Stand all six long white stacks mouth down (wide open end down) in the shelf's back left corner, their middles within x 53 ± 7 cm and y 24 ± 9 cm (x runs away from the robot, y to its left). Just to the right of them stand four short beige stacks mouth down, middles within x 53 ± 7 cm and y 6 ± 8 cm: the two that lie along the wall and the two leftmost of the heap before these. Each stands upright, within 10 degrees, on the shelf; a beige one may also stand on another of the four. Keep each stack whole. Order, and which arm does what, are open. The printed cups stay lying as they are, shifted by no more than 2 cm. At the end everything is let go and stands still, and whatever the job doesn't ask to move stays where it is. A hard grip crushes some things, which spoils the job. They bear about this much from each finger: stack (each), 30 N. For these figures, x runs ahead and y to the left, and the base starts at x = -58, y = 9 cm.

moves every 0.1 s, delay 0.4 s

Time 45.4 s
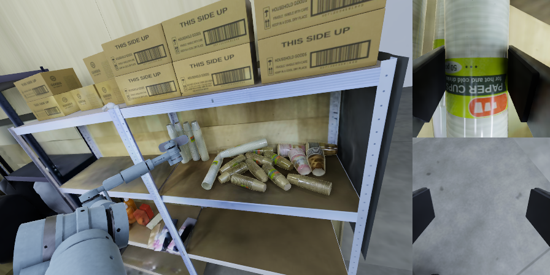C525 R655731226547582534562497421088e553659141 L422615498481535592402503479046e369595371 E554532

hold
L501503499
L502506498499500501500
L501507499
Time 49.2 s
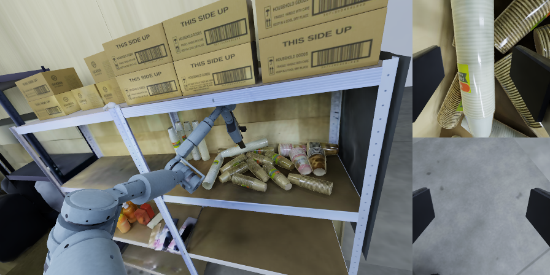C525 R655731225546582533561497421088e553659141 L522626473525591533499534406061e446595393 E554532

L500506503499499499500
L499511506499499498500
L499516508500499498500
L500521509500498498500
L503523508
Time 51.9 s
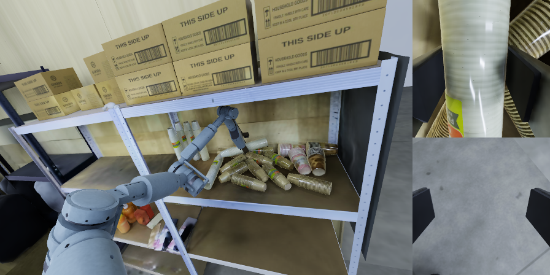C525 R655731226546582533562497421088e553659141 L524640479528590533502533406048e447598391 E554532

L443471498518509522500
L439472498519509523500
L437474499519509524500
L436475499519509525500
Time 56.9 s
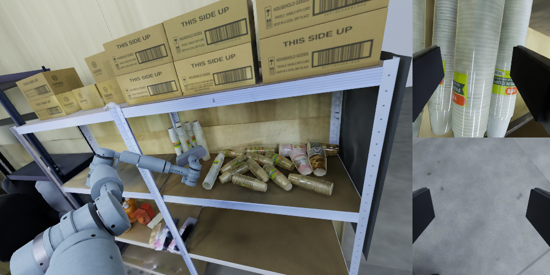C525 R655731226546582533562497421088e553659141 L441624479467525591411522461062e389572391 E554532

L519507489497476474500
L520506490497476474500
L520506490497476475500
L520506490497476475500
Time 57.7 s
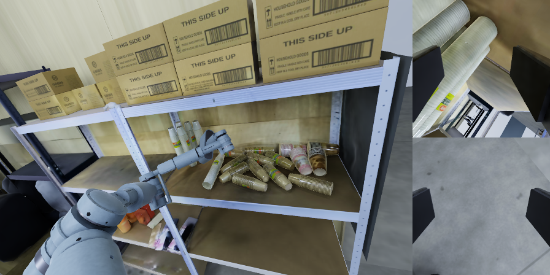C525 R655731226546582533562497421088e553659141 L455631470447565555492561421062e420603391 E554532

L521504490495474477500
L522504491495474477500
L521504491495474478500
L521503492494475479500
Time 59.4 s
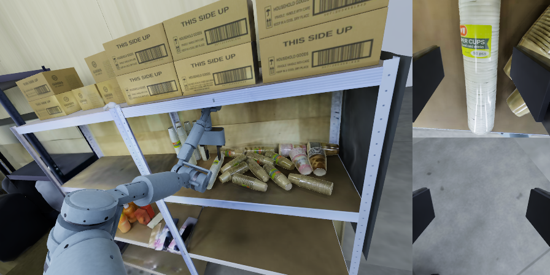C525 R655731226546582533562497421088e553659141 L477637461493600505593509465062e449602389 E554532

L498522500e488507500
L497517500
L498509500499500500495
L500503500499500500495
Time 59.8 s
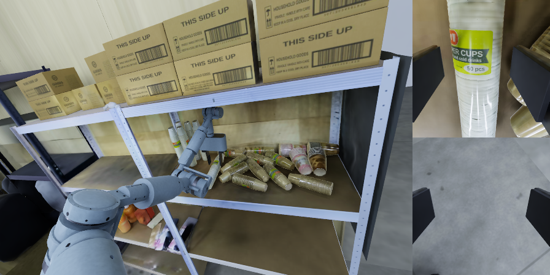C525 R655731226546582533562497421088e553659141 L478648462493600505594508466062e448606387 E554532

L500500500500500500493
L500500500500500500493
hold
hold
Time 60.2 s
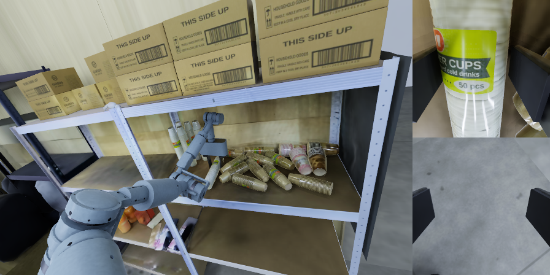C525 R655731226546582533562497421088e553659141 L477653462493600504594508466058e445607387 E554532

hold
hold
L500500500500500500495
L500500500500500500495
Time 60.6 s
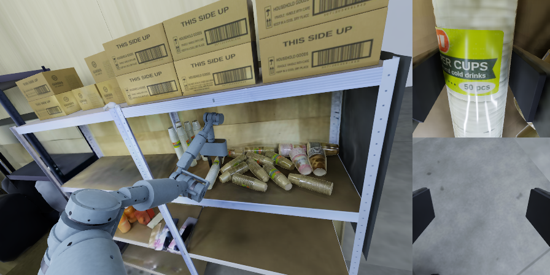C525 R655731226546582533562497421088e553659141 L477653462493600504594508466052e445607387 E554532

L500500500500500500493
L500500500500500500493
L500500500500500500493
L500500500500500500493
L500500500500500500495
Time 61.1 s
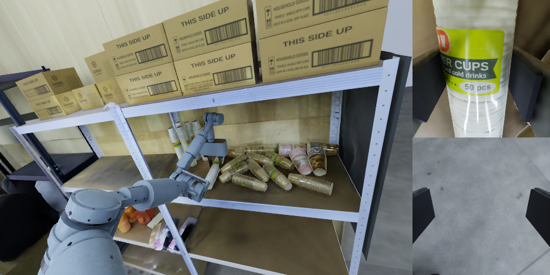C525 R655731226546582533562497421088e553659141 L477653462493600504594508466048e445607387 E554532

L498487501504499500495
L497474503508498500507
L492465506518495499500
L487459508526493498500
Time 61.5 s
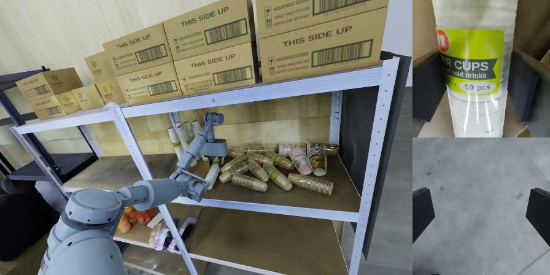C525 R655731226546582533562497421088e553659141 L477653462493600504594508466045e445608387 E554532

L485463507530494497500
L485465507531494497500
L484469506531494497500
L486470507532495497500
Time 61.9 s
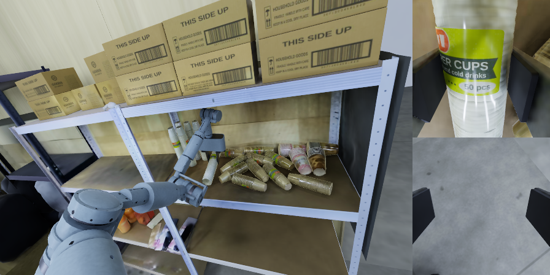C525 R655731226546582533562497421088e553659141 L474638464493596527596514475046e440614383 E554532

L485475509531494498500
L484479511531493497500
L483484515531493496500
L481489517530493496500
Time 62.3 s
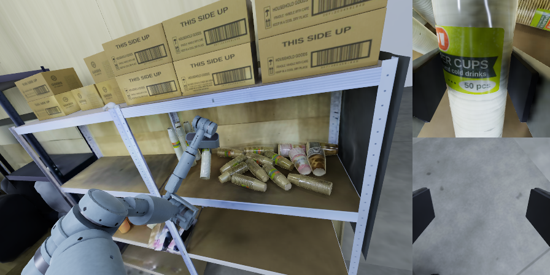C525 R655731226546582533562497421088e553659141 L467623469492572569598517493046e428628373 E554532

L482495521528494496500
L483499524526494496500
L486505524520496497500
L489509522515497498500
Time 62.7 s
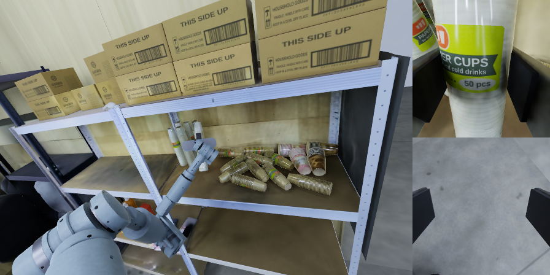C525 R655731226546582533562497421088e553659141 L461613476486533593599510511046e416639361 E554532

L493505512508498499500
L497502503
hold
hold
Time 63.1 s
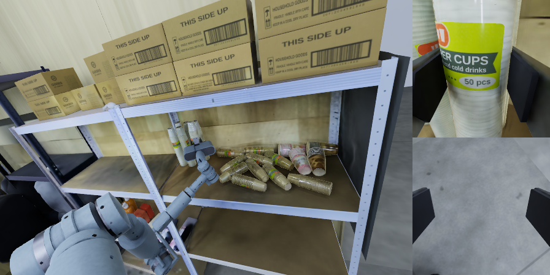C525 R655731226546582533562497421088e553659141 L454614486480503598598500520046e411644353 E554532

L500504500499500501500
L499508500497500501500
L500509500
L500508500
L500505500500500500516
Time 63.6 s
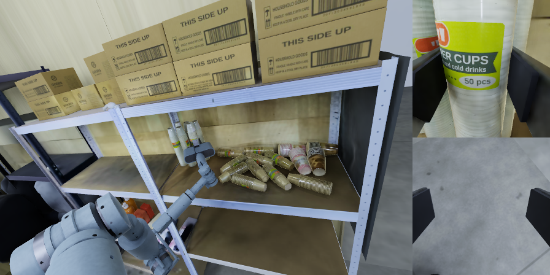C525 R655731226546582533562497421088e553659141 L454616487479502598598500521046e411644352 E554532

L500502500500500500516
L500500500500500500505
hold
hold
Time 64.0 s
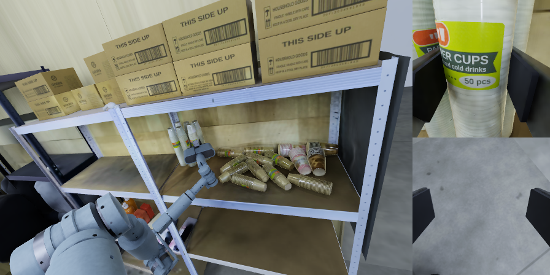C525 R655731226546582533562497421088e553659141 L453618487479504598598501521056e411644352 E554532

hold
hold
hold
hold
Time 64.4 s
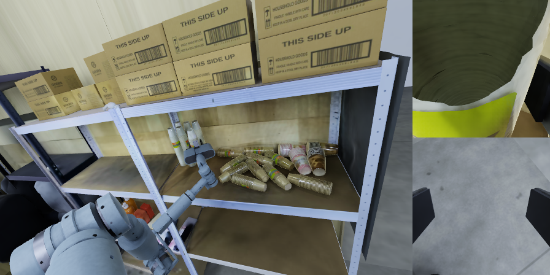C525 R655731226546582533562497421088e553659141 L453618487479503598598501521062e410644352 E554532

hold
L500500500500500500495
L500500500500500500495
L500500500500500500493
L500501500500500500493
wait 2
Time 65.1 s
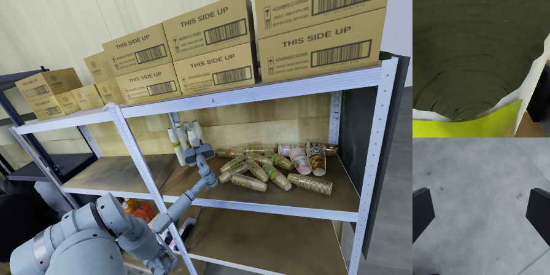C525 R655731226546582533562497421088e553659141 L453618487479503598598501521058e410644352 E554532

hold
hold
L500500500500500500495
L500500500500500500495
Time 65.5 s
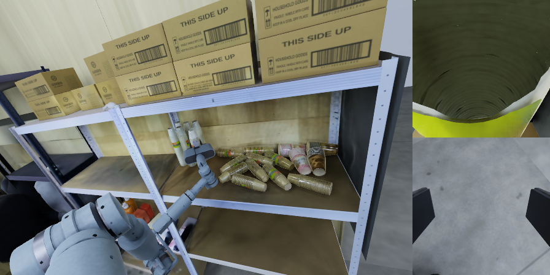C525 R655731226546582533562497421088e553659141 L453618487479503598598501521051e410644352 E554532

L500500500500500500493
L500500500500500500493
L500500500500500500493
L500500500500500500493
L500499500500500500495
L500498501499503500495
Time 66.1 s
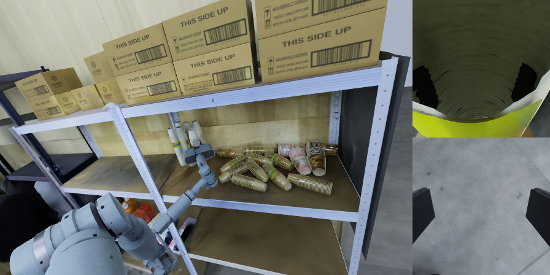C525 R655731226546582533562497421088e553659141 L453618487479503598598501521046e410644352 E554532

L500497502498506500507
L500498503497509500500
L501499503496510501500
L500499503496511501500
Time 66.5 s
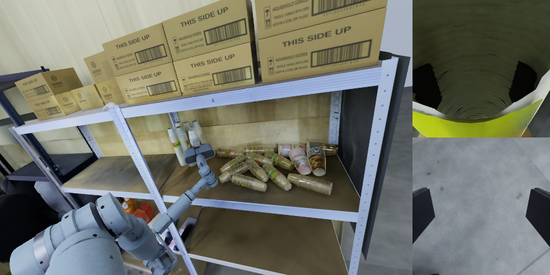C525 R655731226546582533562497421088e553659141 L454618487481504598598502519045e408644352 E554532

L501499504496511500500
L500501504496511500500
L501501503496511500500
L501502503496511501500
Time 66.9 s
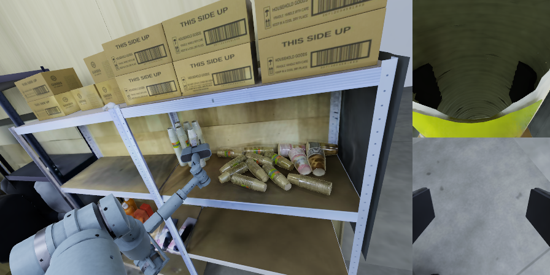C525 R655731226547582533562497421088e553659141 L455618488496509599600501504045e399641352 E554532

L502502503496511501500
L500504503497507501500
L499506502498504501500
L500504501
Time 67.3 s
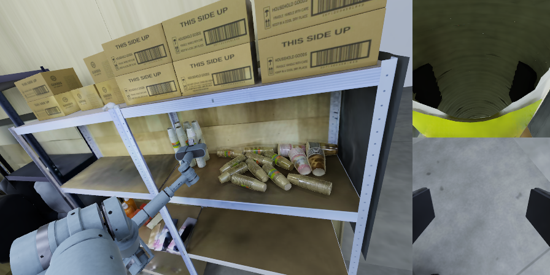C525 R655731226546582533562497421088e553659141 L455618490513516598599500487045e388634353 E554532

hold
hold
hold
L500500499500500500514
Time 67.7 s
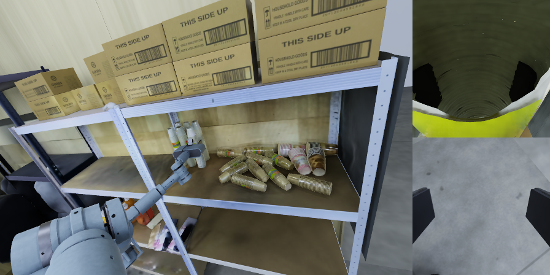C525 R655731226546582533562497421088e553659141 L456619490520519596598500479045e381630354 E554532

L500500500500500500514
L500500500500500500505
hold
hold
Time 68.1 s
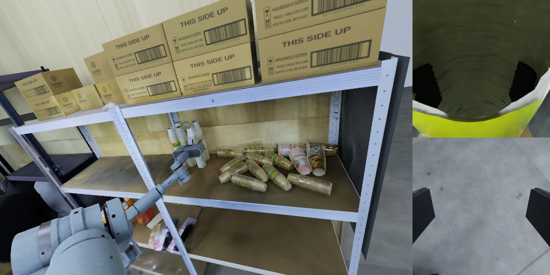C525 R655731226546582533562497421088e553659141 L456619490520519596598500479054e381629354 E554532

hold
L499500499
L499499497
L499499494
L498498493
L497498490
L497498488
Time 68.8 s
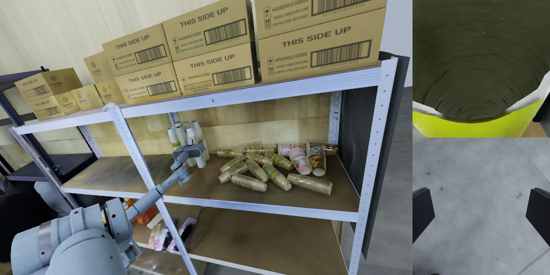C525 R655731226546582533562497421088e553659141 L455619490520519596598500479059e380629353 E554532

L497498488
L497498488
L498499493
L500501498
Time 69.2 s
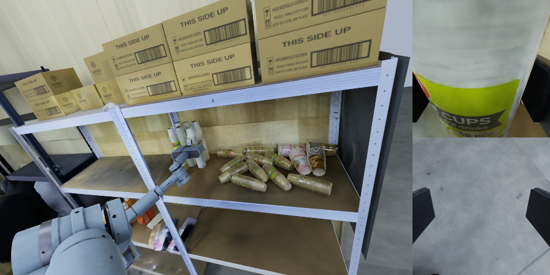C525 R655731226546582533562497421088e553659141 L455618486520519596598501479059e379630351 E554532

hold
hold
hold
L496497486
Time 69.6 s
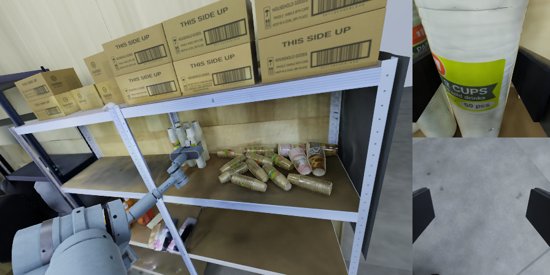C525 R655731226546582533562497421088e553659141 L454618483520519596598501479059e377631348 E554532

L493494472
L499509462501502511500
L504525458502504523500
L519530469499508529500
L531528482497510532500
L539519496496513532500
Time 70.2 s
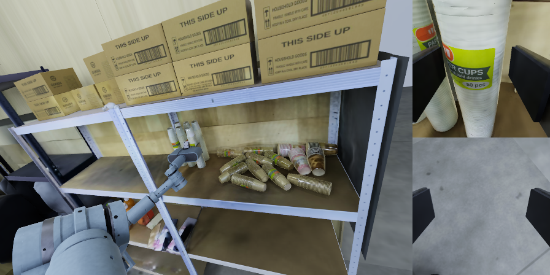C525 R655731226547582533562497421088e553659141 L452618474519519596597507479059e374629346 E554532

L541513504494514530500
L540506511493516529500
L539504514492517529500
L535501516492516527500
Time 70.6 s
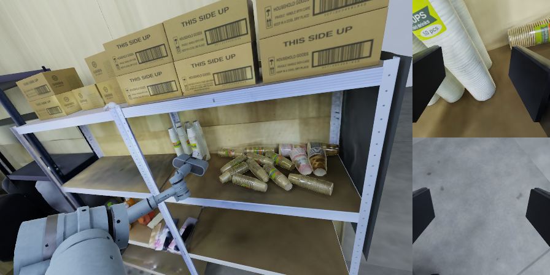C525 R655731226546582533562497421088e553659141 L464631464522534591580547464059e370617355 E554532

L533499516492516526500
L530497517492516525500
L530493518491517523500
L538493515489518522500
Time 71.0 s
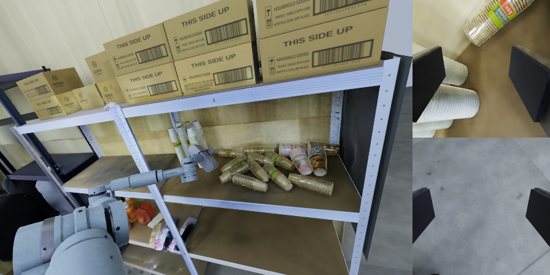C525 R655731226546582533562497421088e553659141 L480636469524556579544567440059e378591380 E554532

L538494514489519522500
L538495512489519520500
L534496511490518520500
L527496508492514516500
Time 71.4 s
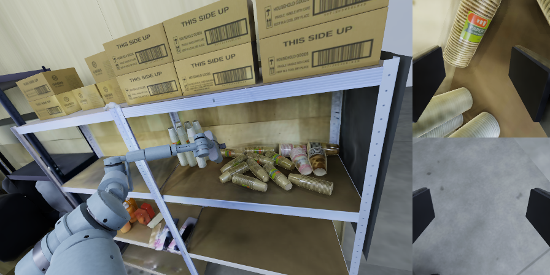C525 R655731226546582533562497421088e553659141 L490637476516576563498564424059e397577393 E554532

L522496505494510511500e552507500
L512498503497505505500e529510498
L508500499
hold
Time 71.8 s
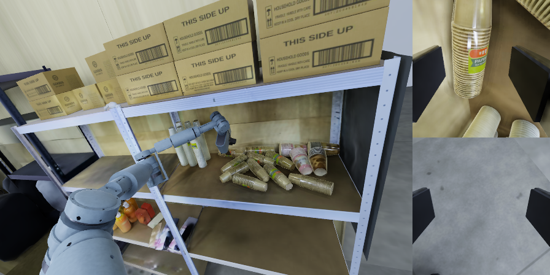C525 R655732225547582533561497421088e553659140 L503637481507588547461546420059e421581398 E555532

hold
hold
L497505503
L495510506
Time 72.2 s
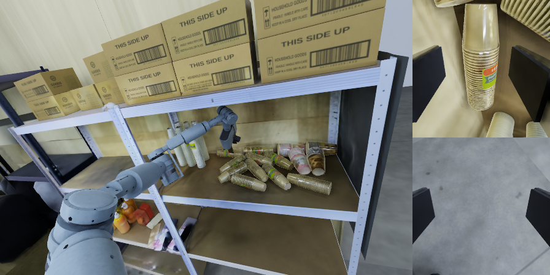C525 R655732225546582533562497421088e553659141 L506637482504589545455542421059e431582399 E555532

L493516509501500501500
L493519511e505519495
L496522512e510522494
L501525510
L501520507
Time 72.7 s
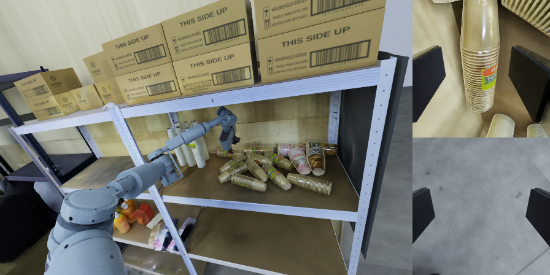C525 R655732225546582533562497421088e553659141 L505640483505589545455542421059e431584398 E555532

L501514506
L500507503500501500495
L500502501500501500495e503507498
L500500500500500500494e504506498
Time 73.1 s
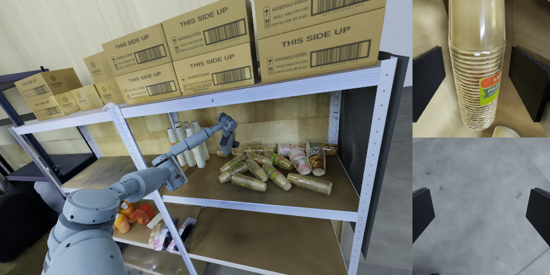C525 R655732225546582533562497421088e553659141 L503649488504589545455542421059e434589397 E555532

L501501499499500500495
hold
hold
hold
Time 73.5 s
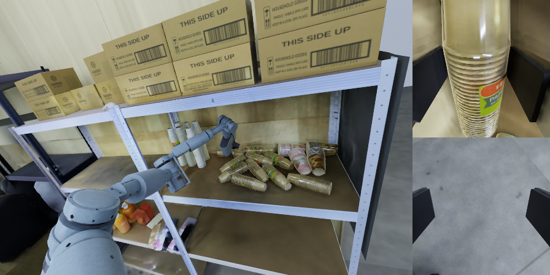C525 R655732225546582533562497421088e553659141 L503650489504589546455543422053e435591396 E555532

hold
L500500500500500500495
L500500500500500500495
L500500500500500500494
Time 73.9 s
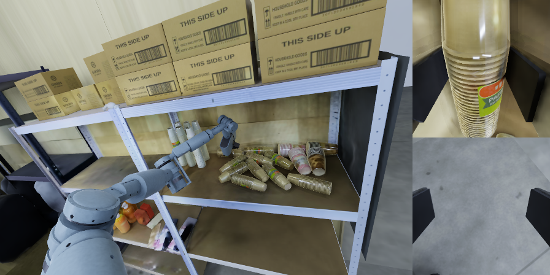C525 R655732225546582533562497421088e553659141 L503650489504589545455542422051e435591396 E555532

L500500500500500500494
L500500500500500500494
L500500500500500500494
L500500500500500500495
L498490499502497497507
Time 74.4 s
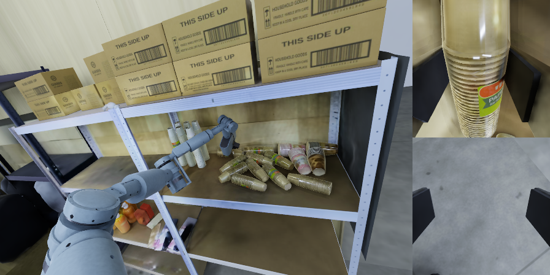C525 R655732225546582533562497421088e553659141 L503650489504589545455542422047e435591396 E555532

L496481497503494495500
L492480498506487489500
L490481500509480482500
L487485500509479479500e467529488
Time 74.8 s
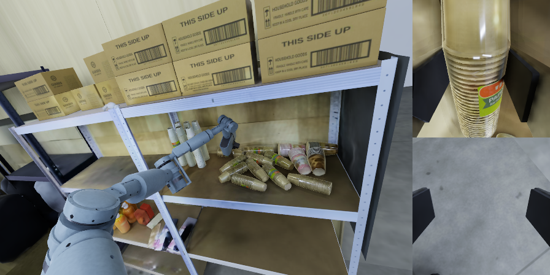C525 R655731225546582533561497421088e553659141 L503650489505589546457543421046e433592396 E555532

L488486501510479478500e472533485
L488488501510478477500
L488488501510479477500
L488488501510480476500
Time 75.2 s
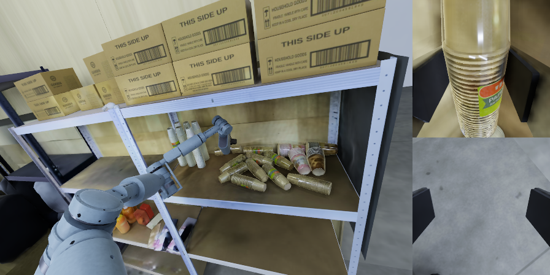C525 R655731226546582533562497421088e553659141 L499640489511581558490559420046e423598393 E555532

L488489501510480476500
L487490502510481475500
L487490502510482474500
L486492503510482474500
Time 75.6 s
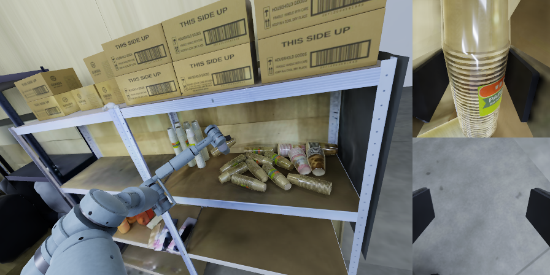C525 R655731225546582533562497421088e553659141 L495634490515565575537566435046e415612385 E554532

L486493504510482473500
L485496503509483473500
L485497503509484473500
L485501504509485473500
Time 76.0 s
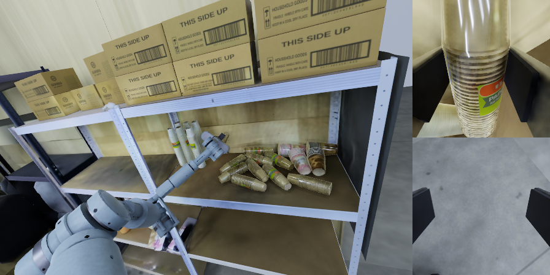C525 R655731225546582533562497421088e553659141 L489628492513545588576553462046e416628373 E554532

L486505503509486474500
L488508502506489480500
L491510501504492485500
L495505501502496493500
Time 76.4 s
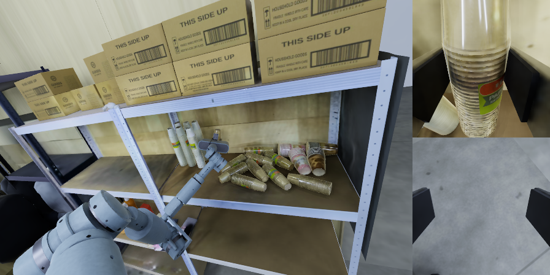C525 R655731225546582533562497421088e553659141 L483625494505526596597520490046e425640360 E554532

L499503500
hold
hold
hold
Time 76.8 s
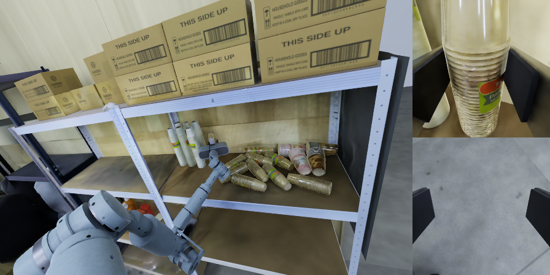C525 R655731225546582533562497421088e553659141 L479628494497519598600499503046e433646352 E555532

L500503499
L500507499498500500500
L500509500
L500508500
L500505500500500500515
L500502500500500500515
